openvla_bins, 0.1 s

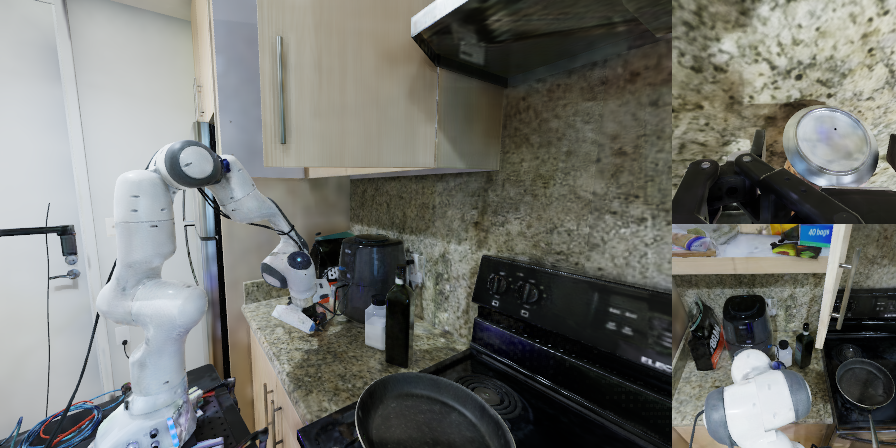R -102 370 1008, 1 79 62, -88 -28 37, 88. Camera 539, -1 -99 -13

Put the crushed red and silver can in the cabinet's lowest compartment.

128 128 128 128 128 128 254
